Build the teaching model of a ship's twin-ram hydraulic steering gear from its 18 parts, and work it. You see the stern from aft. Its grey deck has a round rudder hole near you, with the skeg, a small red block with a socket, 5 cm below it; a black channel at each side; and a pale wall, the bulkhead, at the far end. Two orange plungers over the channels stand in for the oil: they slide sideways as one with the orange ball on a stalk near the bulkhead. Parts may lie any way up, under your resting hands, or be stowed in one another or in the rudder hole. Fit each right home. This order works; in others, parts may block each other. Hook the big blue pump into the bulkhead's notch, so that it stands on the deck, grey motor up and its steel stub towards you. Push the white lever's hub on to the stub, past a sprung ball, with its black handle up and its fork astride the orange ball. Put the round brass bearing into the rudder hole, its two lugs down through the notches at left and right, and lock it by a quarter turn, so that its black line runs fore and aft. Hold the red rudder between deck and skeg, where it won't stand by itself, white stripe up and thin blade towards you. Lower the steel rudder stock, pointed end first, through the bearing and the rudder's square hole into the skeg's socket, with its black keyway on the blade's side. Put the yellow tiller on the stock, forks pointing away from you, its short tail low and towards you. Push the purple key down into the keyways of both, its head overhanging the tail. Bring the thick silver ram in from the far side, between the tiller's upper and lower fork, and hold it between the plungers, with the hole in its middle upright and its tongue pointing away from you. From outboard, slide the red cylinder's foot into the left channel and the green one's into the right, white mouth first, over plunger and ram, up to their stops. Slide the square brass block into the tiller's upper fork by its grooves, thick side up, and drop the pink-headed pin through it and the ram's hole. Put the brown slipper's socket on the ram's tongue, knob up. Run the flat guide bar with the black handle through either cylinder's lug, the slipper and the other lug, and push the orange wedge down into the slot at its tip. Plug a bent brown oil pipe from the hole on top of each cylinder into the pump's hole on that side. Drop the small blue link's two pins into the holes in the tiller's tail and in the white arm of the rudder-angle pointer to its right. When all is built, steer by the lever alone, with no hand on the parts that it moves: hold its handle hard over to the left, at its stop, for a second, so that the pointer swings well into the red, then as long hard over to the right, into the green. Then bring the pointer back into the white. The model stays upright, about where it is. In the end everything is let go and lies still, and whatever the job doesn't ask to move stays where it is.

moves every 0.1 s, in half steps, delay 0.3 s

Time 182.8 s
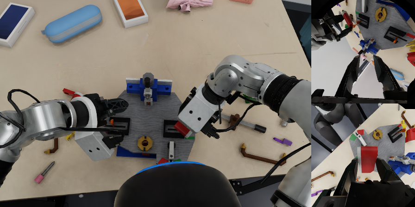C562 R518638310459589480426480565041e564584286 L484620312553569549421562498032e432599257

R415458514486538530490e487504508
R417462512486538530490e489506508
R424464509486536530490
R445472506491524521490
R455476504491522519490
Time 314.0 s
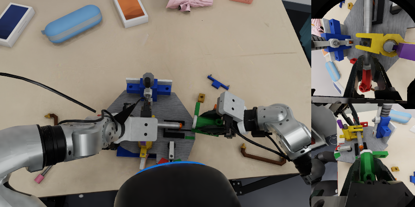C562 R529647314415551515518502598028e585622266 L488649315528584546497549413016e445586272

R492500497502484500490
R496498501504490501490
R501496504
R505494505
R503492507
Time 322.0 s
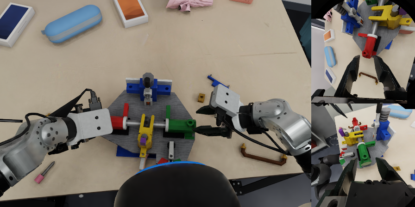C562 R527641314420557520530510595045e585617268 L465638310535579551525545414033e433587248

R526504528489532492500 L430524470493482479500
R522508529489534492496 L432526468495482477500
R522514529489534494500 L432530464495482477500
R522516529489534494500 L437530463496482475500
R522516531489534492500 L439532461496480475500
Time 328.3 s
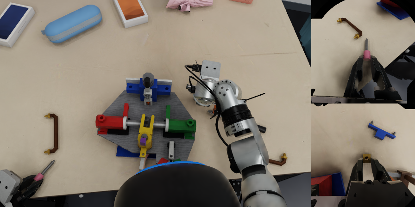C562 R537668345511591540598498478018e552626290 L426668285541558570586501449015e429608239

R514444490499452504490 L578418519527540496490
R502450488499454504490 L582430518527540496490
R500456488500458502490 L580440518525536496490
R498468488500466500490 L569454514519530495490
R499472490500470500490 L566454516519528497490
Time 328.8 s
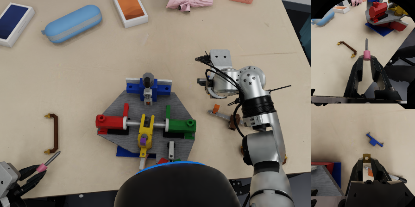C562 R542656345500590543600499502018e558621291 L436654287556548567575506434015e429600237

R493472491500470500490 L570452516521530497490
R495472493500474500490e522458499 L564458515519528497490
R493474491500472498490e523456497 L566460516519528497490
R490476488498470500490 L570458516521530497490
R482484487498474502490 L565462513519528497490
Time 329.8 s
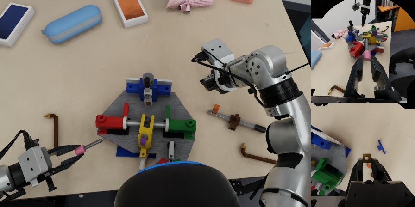C562 R536642340477590537586500551018e564605291 L465636294584527547541527412015e429597240

R456474482502460500490e499458496 L543468510519526497490
R451484477500456502490 L521482505510512499490
R443496474498458502490 L508492501506504501490
R450494481502464502490 L508492501504504501490
R450494481502468502490 L506490503
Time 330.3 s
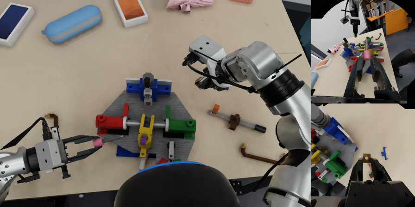C562 R528637336468590529568500573018e564597291 L473631296591520535527535410015e429600244

R452494485504470503490 L506490503
R450498485504470503490 L504492503
R450500485504472503490 L504494503
R450502483503474505490 L502496500
R450502483503474505490
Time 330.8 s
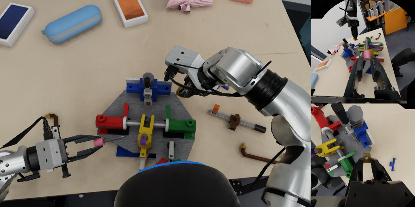C562 R517638330461590520546500589018e560596292 L473630296592520534525537410015e429600244

R452504485501476504490
R459508488502480502490
R467504493503484505490
R474500498503488505490
R478500499501492504490
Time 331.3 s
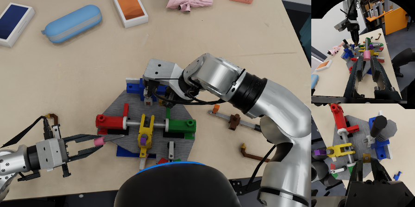C562 R506640325458590510526501597018e556596294 L474630296592520534525537411015e429600244

R482502499502494502490
R486500502501496504490
R486500502501496504490
R484500500501496504490
R486502500502496502490
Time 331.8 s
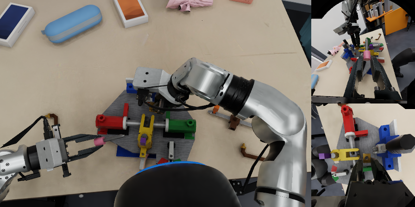C562 R502642323457590508517500598018e553597295 L474630296592520534525537411015e429600244

R491500505
R497498508
R499496508
R499494508499504504490
R499494508499504504490
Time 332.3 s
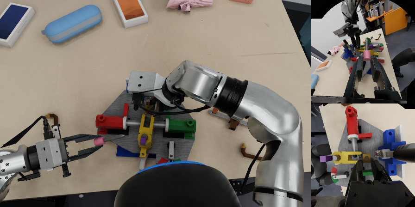C562 R499643321457590506512499599018e552598295 L474630296592520534525537411015e429600244

R499494508499506504490
R499494506
R497496504
hold
hold
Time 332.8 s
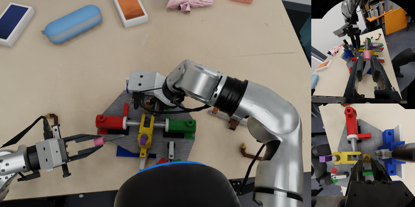C562 R499643322456590506513500599018e552598295 L474630296592520534525537411015e429600244

hold
hold
R501502496
R499504494500498498490
R499502494
hold
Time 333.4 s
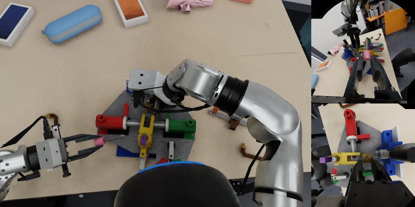C562 R499642322455589507515500599018e552598295 L474630296592520534525537411015e429600244

R499500494
R499500490
R498498486
R498498484
R498500484
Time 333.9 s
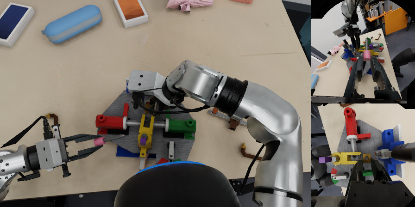C562 R499643322456590507514499599018e552598295 L474630296592520534525537411015e429600244

R498500484
R500500488
R499500492
hold
hold
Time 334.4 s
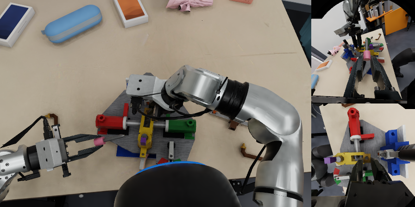C562 R498643319456590508514498599018e553599295 L474630296592520534525537411016e429600244

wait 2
R499500492
R498500488498498500490
R496500483
R496500483
R498500486
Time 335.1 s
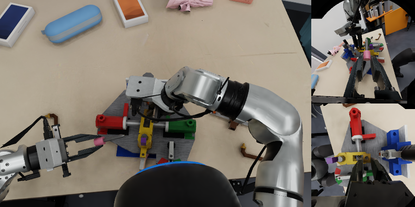C562 R498643318456590507514499599018e553599295 L474630296592520534525537411016e429600244

R498500486
R498500484
R498500486
R498500486
hold
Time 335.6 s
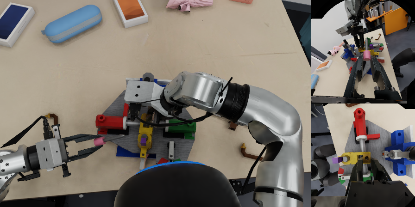C562 R498643315456590508514498599018e553599295 L474630296592520534525537411016e429600244

hold
hold
hold
R496500501500490500490
R493500505502482500490
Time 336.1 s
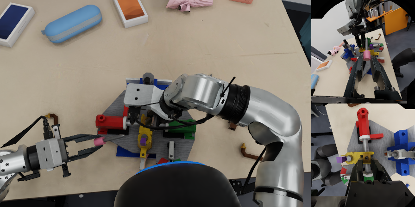C562 R498643313456590506514500599018e553600295 L474630296592520534525537411016e429600244

R495500505502484500490
R499500504502492500490
hold
hold
hold
hold
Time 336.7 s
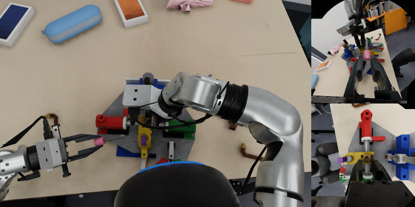C562 R497643313455589503506500600018e553599295 L474630296592520534525537411016e429600244

hold
R501500504500502498490
R501500504500506498490
hold
hold
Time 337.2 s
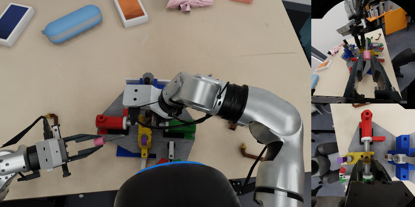C562 R497643313455589502505500600018e553599295 L474630296592520534525537411016e429600244

hold
hold
hold
hold
hold
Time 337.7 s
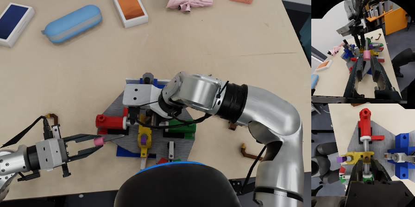C562 R497643314456590504508499600018e553599295 L474630296592520534525537411016e429600244

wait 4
R500500498500500500519
R500500498500500500519
R500500498500498498516
hold
R512482500
R520462499
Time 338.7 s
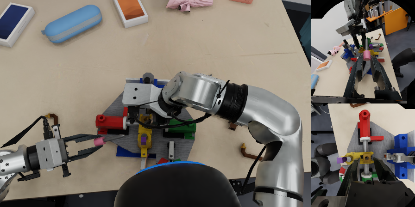C562 R497642314456590504508499600034e553598295 L474630296592520534525537411016e429600244

R546454501
R563462497
R577480499
R579496499502498500500
R577504501
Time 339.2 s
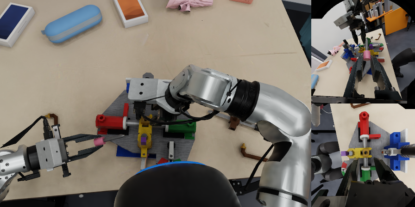C562 R502636314456590504509500600035e557595293 L474630296592520534525537411016e429600244

R579512501500500500500
R577516501500502500500
R578518503500506500500
R576522503500506500500
R576524503500506500500
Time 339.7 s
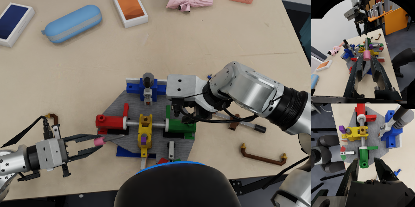C562 R520635315455589505510499599035e571593285 L474630296592520534525537411016e429600244

R576526503500504500500
R576526503500504500500
R578528505502506500500
R578530507502508500500
R576532507500506500500
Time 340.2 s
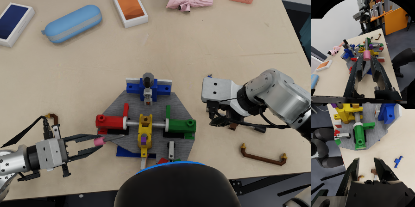C562 R539640315455589508517500599035e581594275 L474630296592520534525537411016e429600244

R576534507500506502500
R578534507500508502500
R580536507500510500500
R578538507500508500500
R578540505500510500500
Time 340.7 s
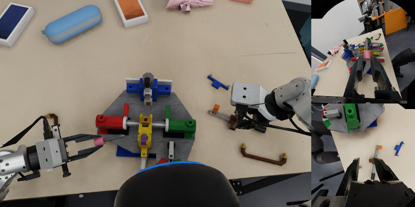C562 R555647317454588511523500597035e585596269 L474630296592520534525537411016e429600244

R574542507500510500500
R564540505500510502500
R556536506500508502500e501534508
R544526502500508502500e499530504
R535518509504506501500
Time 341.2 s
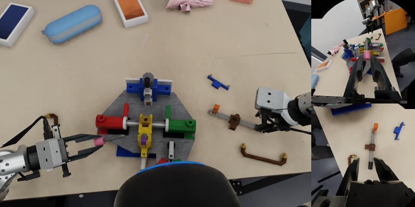C562 R570656318455588514529499596035e585600269 L474630296592520534525537411016e429600244

R529510510504506501500
R526516504
R524514499500506498500
R520514499
R520514499
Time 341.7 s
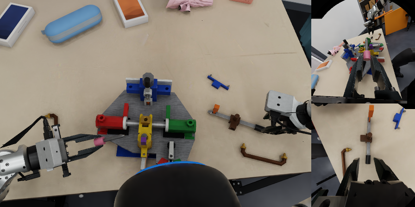C562 R576661320454587516532500595035e585606271 L474630296592520534525537411016e429600244

R520514499498506500500
R521514497
R517508496
R511504495
R509502495
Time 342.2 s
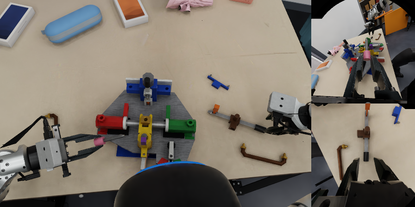C562 R578664320454587517534499594035e584608273 L474630296592520534525537411016e429600244

R507502495
R507502495
R507502495
R505502495
R505502495
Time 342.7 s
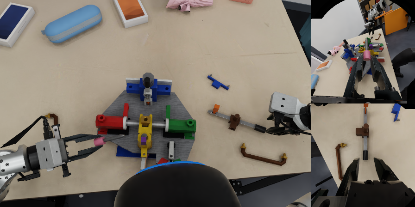C562 R579664321454587517535499594035e584609273 L474630296592520534525537411016e429600244

R503502496
hold
hold
hold
hold
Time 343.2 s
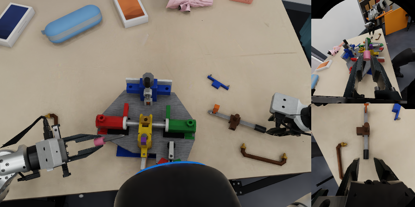C562 R580664320454587517535500594035e584609273 L474630296592520534525537411016e429600244

R493514503 L504500503511508510490
R485530506 L507498505519518519490
R483534508 L511496508528524528490
R487530506 L513496510528524530490
R491526505 L513498510528524530490
R491526505 L515498510528524530490
R493516503500500498465 L514496512530524531490
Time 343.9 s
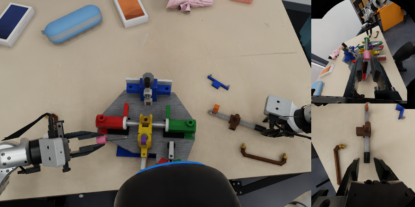C562 R577669321454587517535501594035e583611274 L475629297592527527510551415016e429600246

R498508500500500498465 L514494512530524531490
R502504498500500498478 L514494514530524531490
R502504498500500500484 L514492514528524530490
R502504498500500500484 L516490516528524530490
R500504498498500500484 L516490516530522529490
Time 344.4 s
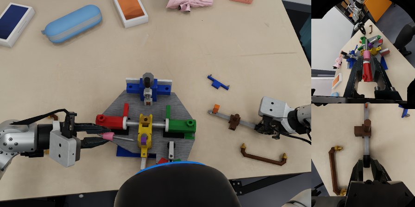C562 R576671321454587518536500593017e582613275 L478628299590541518485566427016e430600251

L516490518530522529490
L516490518530522531490
L518488519530524531490
L516490518530522529490
L517490521530522529490
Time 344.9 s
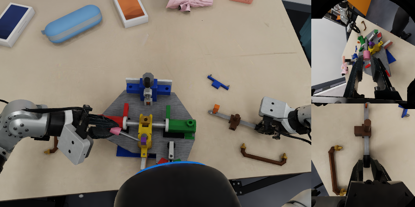C562 R576671322454587518535500594017e582613275 L482626302582556512458573447016e432599256

L518490519530524529490
L518488519530524529490
L516490518530524529490
L515490520532522529490e520500531
L517490521532522529490e522500531
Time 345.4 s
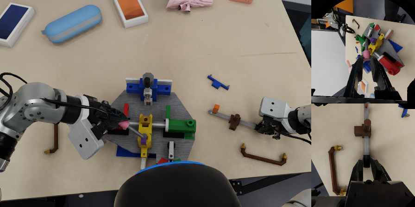C562 R576671322454587518535500594017e582613275 L486624305570570511434570473016e435598263

L517488521532522529490
L515490520532524529490
L515492520532524529490
L515496520532524529490
L516496518532524529490
